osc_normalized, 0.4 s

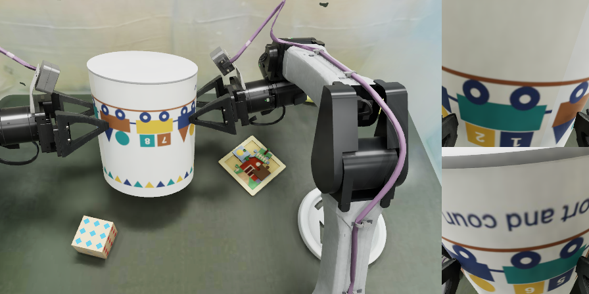R 391 -30 180, -13 97 -18, 83 1 -56, 90. L 360 142 195, 29 -94 -20, -76 -35 54, 90. Camera -3 -3 713, 50 -11 -86, -5 -99 10

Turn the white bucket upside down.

[0.019, 0.015, -0.070, 0.031, -0.535, 0.089, -0.99, -0.003, -0.003, -0.100, 0.228, -0.441, -0.006, -0.99]
